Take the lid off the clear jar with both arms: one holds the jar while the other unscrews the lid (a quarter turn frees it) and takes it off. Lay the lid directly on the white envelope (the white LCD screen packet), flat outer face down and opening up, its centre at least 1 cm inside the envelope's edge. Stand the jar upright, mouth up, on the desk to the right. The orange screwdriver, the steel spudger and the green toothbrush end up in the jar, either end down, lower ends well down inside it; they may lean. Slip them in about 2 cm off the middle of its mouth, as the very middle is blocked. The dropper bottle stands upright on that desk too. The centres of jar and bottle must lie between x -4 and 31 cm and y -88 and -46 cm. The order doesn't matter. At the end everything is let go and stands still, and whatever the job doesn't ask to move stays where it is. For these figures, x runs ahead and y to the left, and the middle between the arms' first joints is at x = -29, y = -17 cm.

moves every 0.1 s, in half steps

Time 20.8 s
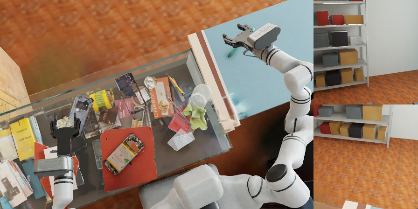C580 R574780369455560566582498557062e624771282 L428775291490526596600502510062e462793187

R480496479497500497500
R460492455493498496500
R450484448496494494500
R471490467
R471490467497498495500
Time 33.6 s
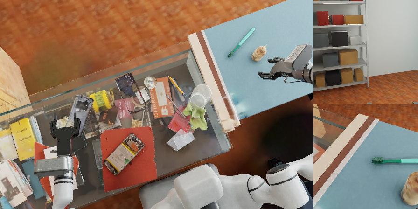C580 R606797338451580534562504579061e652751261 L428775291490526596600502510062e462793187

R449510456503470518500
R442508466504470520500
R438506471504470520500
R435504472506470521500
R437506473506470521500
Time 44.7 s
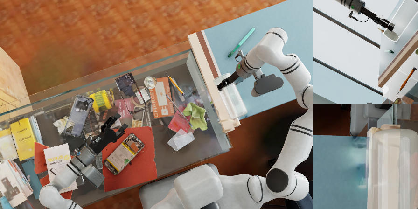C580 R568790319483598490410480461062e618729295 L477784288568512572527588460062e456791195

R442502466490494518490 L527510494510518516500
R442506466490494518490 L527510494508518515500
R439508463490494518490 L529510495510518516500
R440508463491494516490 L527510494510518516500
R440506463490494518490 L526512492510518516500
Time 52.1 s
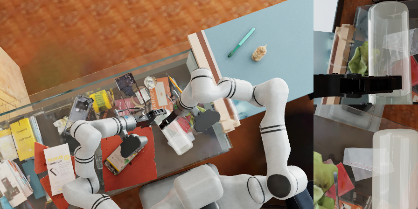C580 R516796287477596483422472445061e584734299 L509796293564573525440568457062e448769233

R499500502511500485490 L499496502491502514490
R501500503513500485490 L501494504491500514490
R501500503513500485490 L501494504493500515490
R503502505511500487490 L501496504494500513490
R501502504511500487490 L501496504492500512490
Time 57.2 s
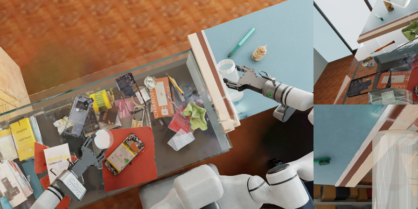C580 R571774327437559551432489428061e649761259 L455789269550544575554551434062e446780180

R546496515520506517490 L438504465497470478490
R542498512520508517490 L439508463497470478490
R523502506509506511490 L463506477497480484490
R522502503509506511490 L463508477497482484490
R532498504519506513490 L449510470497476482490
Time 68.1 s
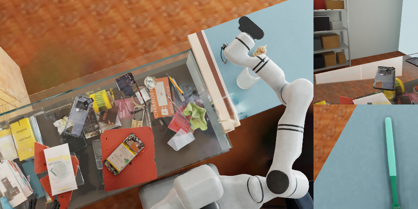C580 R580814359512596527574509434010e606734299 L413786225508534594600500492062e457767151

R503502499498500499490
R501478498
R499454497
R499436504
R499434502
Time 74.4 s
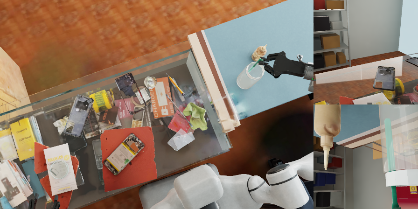C580 R592766336410527533466500406010e651756261 L413786225508534594600500492062e457767151

R499520502
R499518502
R501516503
R502516501
R500516500
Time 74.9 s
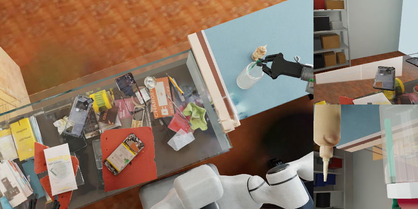C580 R592769336410527533466500406010e650758261 L413786225508534594600500492062e457767151

R499512502
R502506501498500499514
R502502501500500500514
R502500501500500500511
hold
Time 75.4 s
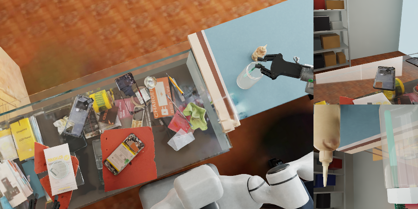C580 R592771336410527533466500406022e650759261 L413786225508534594600500492062e457767151

hold
hold
hold
hold
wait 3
R496474499499500497500
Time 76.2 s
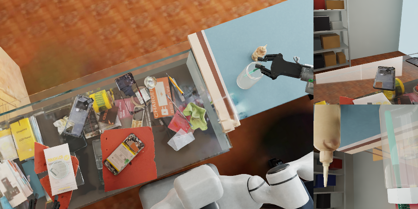C580 R592770336410528533466499406022e650758261 L413786225508534594600500492062e457767151

R493450496497502495500
R470448494496506488500
R451464494490510484500
R466482495496504488500
R461500496496506486500
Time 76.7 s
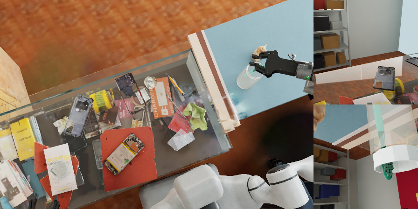C580 R583761335414538535461496408022e653751259 L413786225508534594600500492062e457767151

R442510498489510484500
R437506492491508482500e500476513
R442516496490508480495e498472520
R437522494490508480495
R439522493492508480500
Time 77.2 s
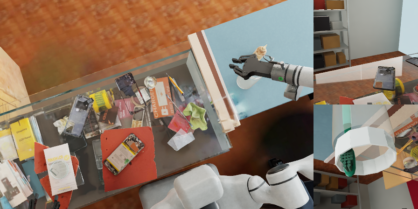C580 R569765333424554537452491413019e653744262 L413786225508534594600500492062e457767151

R442524491492508480500
R441528489490508478500
R444524490492506480500
R444520490492506480500e460456558
R441524489490508480500e444458568
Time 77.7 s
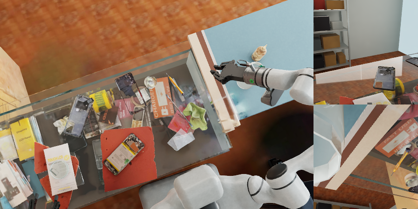C580 R553775330440572535441490420018e645730274 L413786225508534594600500492062e457767151

R443518487493504483500
R443518487493506483500
R437524486490508480500
R439516486493504483500
R435514485490504484500
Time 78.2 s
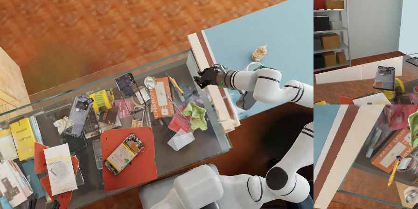C580 R541781327455583532434492426018e629723289 L413786225508534594600500492062e457767151

R435524481487508481500
R437520479490506484500
R437522479489506484500
R441526481487508483500
R442522477488506485500
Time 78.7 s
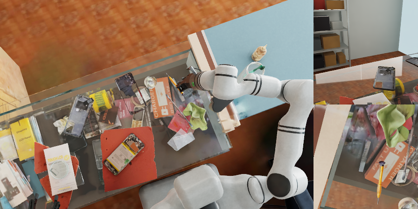C580 R527788323474594524425496434018e601721297 L413786225508534594600500492062e457767151

R465514484492502491500
R470512488494502492500
R474514489494506492500
R471512486494504492500
R478510491496502492500
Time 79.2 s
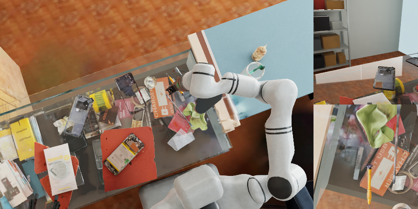C580 R520791321482596520422498437018e586721297 L413786225508534594600500492062e457767151

R480508491497502495500
R484508492497502495500
R487508494496502494500
R485508493
R485508493497502497500
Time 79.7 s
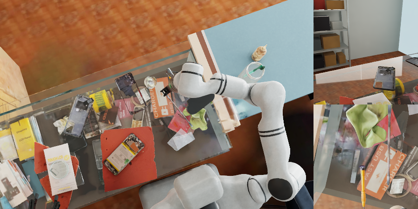C580 R517793319486598517421500439018e579722296 L413786225508534594600500492062e457767151

R491506495
R495504496
R499504497
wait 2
R502532494
R503562491
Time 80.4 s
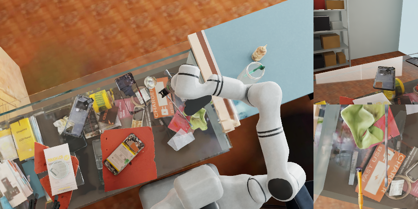C580 R516797318487598517421500439018e578724296 L413786225508534594600500492062e457767151

R506574489
R504572493
R503574492498498499500
R502550494
R499538496
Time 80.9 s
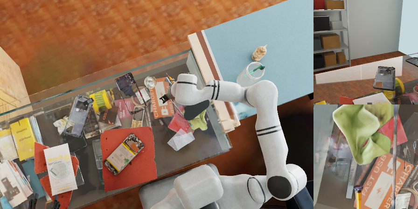C580 R516813317487598517421500438018e579732297 L413786225508534594600500492062e457767151

R497536501
R500534500
R498524499
R500516500500500500492
R500512500500500500492
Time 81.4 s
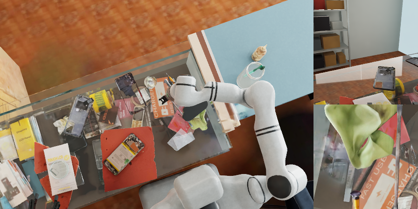C580 R516818317487598517422500438013e579735298 L413786225508534594600500492062e457767151

R502512501500500500492
R504512501499502497495
R506510502499502497492
R508508501501500498495
R508508501
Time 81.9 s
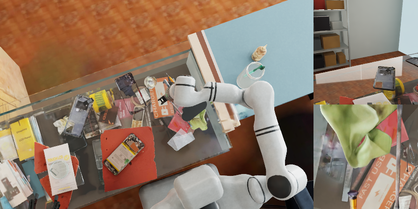C580 R515819317486598517422499438004e579736297 L413786225508534594600500492062e457767151

R508508501
R508508501
R508484501
R508458501
R501438503
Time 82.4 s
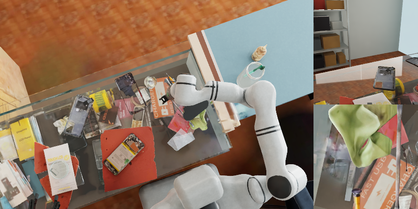C580 R516814317487598516422500438005e579733297 L413786225508534594600500492062e457767151

R499436504
R499462504
R499488504
hold
hold
R525464508509496511496
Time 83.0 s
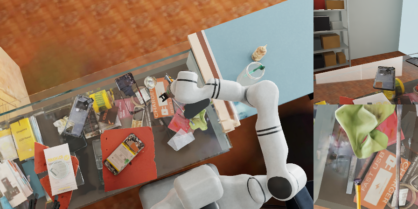C580 R516806317485597517422499437005e582729297 L413786225508534594600500492062e457767151

R552428515515494524496
R570418525520494530496
R572422524520494530496
R573430520520494530496
R573434522522496530496
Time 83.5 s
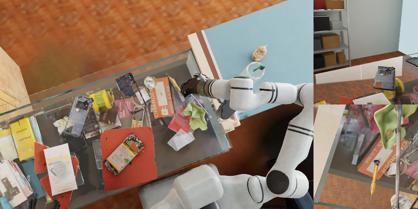C580 R529787320460587529429491430005e614724295 L413786225508534594600500492062e457767151

R575442521520496528496
R575446521520496528496
R577448521518498527496e619524400
R578452519518500527496e600540394
R575454514517500527496
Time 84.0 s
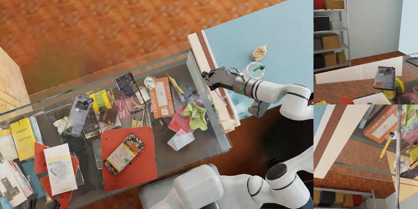C580 R546768325434562543439489422004e648730271 L413786225508534594600500492062e457767151

R575454510517500527496
R572446505515500530496
R571440502515500532496
R569434495514500534496
R568428491516500535496
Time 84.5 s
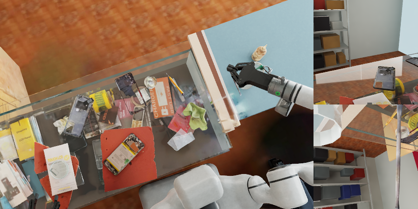C580 R564750325420534549445490417004e656751250 L413786225508534594600500492062e457767151

R568424487517500533496
R569424483517498533496e477574473
R568428485519498532496e473570487
R567432488521498532496
R564446498522498530496
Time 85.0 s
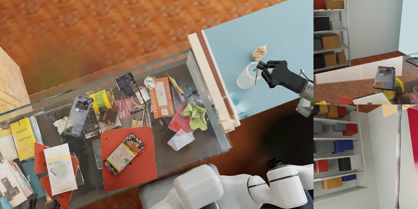C580 R581731322414501551449492414004e651767245 L413786225508534594600500492062e457767151

R564460511522498528496
R539480509513500519496
R534498520514500515496
R544508533524500516496
R532524530514500515496
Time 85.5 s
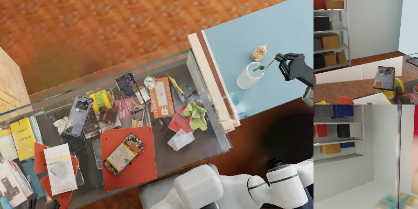C580 R593728327415480549450500413004e645775249 L413786225508534594600500492062e457767151

R511538512504500508496
R503538503
R501536503e480520504
R500540500e478520503
R500544500
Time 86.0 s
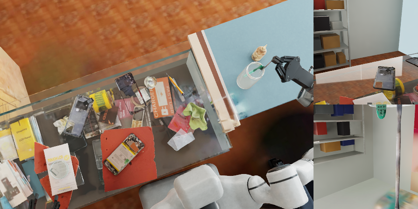C580 R594739328416477549450501413005e639781249 L413786225508534594600500492062e457767151

R502556501
R500568500
R500552500
R502552501
R502560501
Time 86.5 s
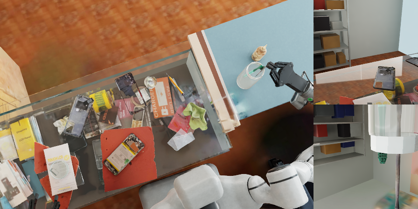C580 R594753328416477549450501414005e635785248 L413786225508534594600500492062e457767151

R500552500
R500540500
R500538500
R497534501
R498524499
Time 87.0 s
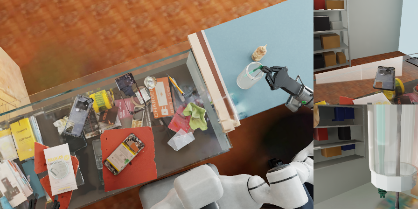C580 R594763328416477549450500414005e633787247 L413786225508534594600500492062e457767151

R498520499
R500518500
R500516500
R498516499
R497516501
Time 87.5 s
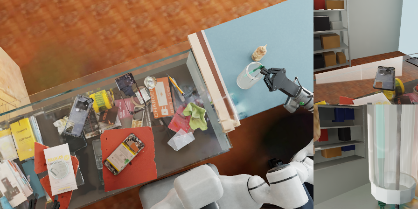C580 R594768328416477549450500414005e632788248 L413786225508534594600500492062e457767151

R497516501
R498510499
R498504499500498500514
R500500500500498500514
R500500500500500500510
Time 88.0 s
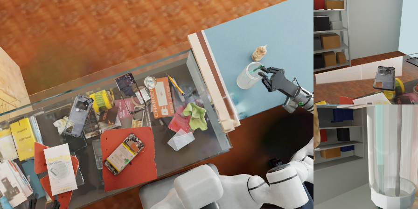C580 R594769328415477548450500413016e632788248 L413786225508534594600500492062e457767151

Re492504504
hold
hold
hold
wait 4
R497472495503498497500
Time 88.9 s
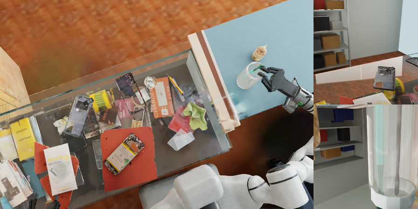C580 R594769328415477548451500413016e631788249 L413786225508534594600500492062e457767151

R492446491507496492500
R478442491514492484500
R463452492518488478500
R451464494521484473500
R447474495522484471500
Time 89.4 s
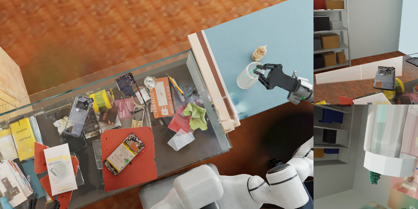C580 R585757326408486536461520410016e634784254 L413786225508534594600500492062e457767151

R445486494522482471500
R449494496523480474500
R453502495523480474500
R455506496521480473500
R457510496521478473508
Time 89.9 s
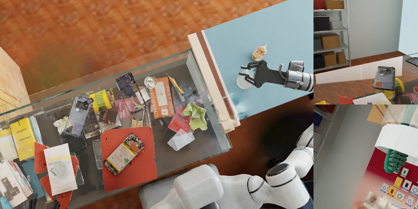C580 R573757324402502520483543411016e636777265 L413786225508534594600500492062e457767151

R461510498521478473508
R465512499521478475505
R467514498523478476500
R469516498521476475500
R471516499520476477500
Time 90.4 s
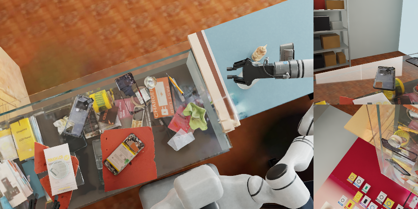C580 R563762323403524500515561422024e633765278 L413786225508534594600500492062e457767151

R473514499520476477500
R473516498520476477500
R475514498522476478500
R478514497520476477500
R480514498520476477500e481444532
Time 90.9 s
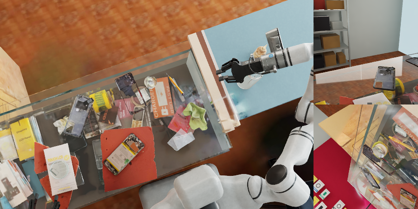C580 R557768322412545485545568441024e626754289 L413786225508534594600500492062e457767151

R480514498522474478500e479444527
R481512500521476480500
R482514498520474479500
R482516496520474479500
R482516496520474479500
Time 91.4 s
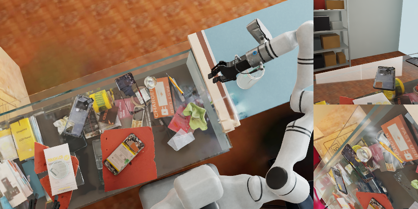C580 R552773321428565476569565468024e618743295 L413786225508534594600500492062e457767151

R483518494520474479500
R481518494520474479500e469464511
R480522491521472482500e470468509
R480518496521474482500
R481522494521474480500
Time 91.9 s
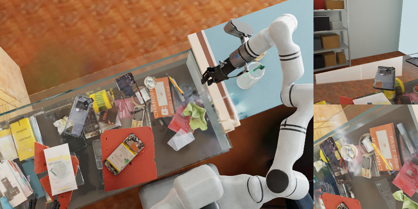C580 R548779319448582474585553497024e609735298 L413786225508534594600500492062e457767151

R478526491521472482500
R478528491519472481500
R478530491520472479500
R476528490521472480500
R475530492521472482500e468484502
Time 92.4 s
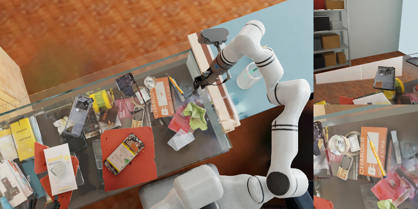C580 R543787317471594480590534528024e598733299 L413786225508534594600500492062e457767151

R477530492519472481500e466482499
R477522492518476483500
R483514494512484489500
R487512496512484489500
R490514499513484487500
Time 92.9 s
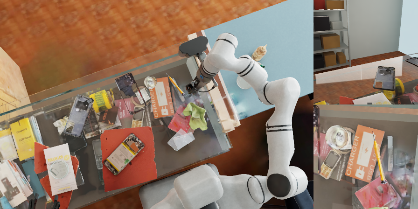C580 R539792316487599489587517547024e591731299 L413786225508534594600500492062e457767151

R485512495510484489500
R490508499507490492500
R490506499509488492500e484486497
R490508499509486490500e480484496
R486506498511484491500
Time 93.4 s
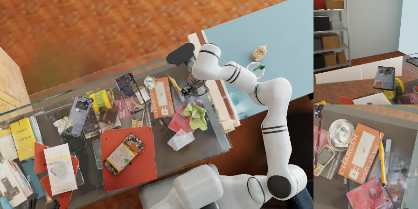C580 R536795315497600497582505558024e585729298 L413786225508534594600500492062e457767151

R488506498509486490500
R494504500504494495500
hold
hold
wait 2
R494528506
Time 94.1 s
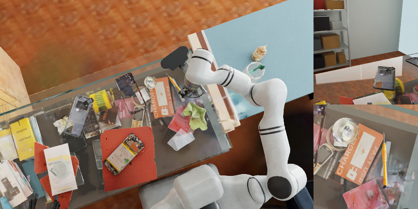C580 R535796315500600500579500561024e582729298 L413786225508534594600500492062e457767151

R489558515
R489568515500498500500
R490568511
R489570509
R494546504
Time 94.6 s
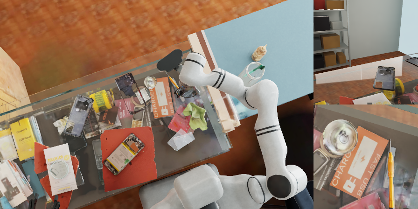C580 R532812319500600501579500562024e580737298 L413786225508534594600500492062e457767151

R498532499
R499534502
R503532499
R501522498
R500512500500500500494
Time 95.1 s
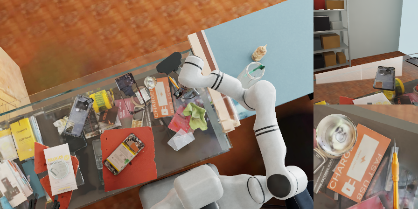C580 R532818319500600500579500562023e580741298 L413786225508534594600500492062e457767151

R500510500500500500494
R501508498498500499488
R501510498498500499491
R501508496500500500485
R499506496500500500489
